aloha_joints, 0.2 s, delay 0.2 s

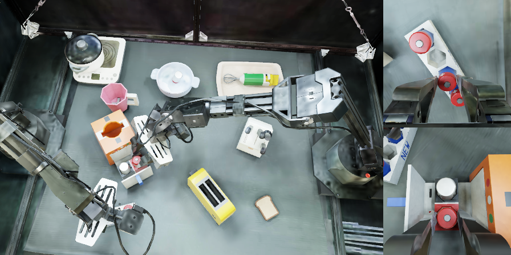R joints -3 38 -16 25 45 129, -42 134 52, -29 41 -87, 83 56 -1, 25. L joints -36 9 28 -1 53 -24, -199 197 47, -1 0 -100, -98 21 1, 26. Camera -305 -25 877, 41 1 -91, 7 -100 2
[-0.630, 0.156, 0.483, -0.014, 0.924, -0.423, 0.43, -0.054, 0.660, -0.271, 0.441, 0.785, 2.257, 0.42]

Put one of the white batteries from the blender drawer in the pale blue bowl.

[-0.631, 0.101, 0.441, -0.014, 0.992, -0.426, 0.00, -0.053, 0.603, -0.299, 0.411, 0.846, 2.306, 0.00]
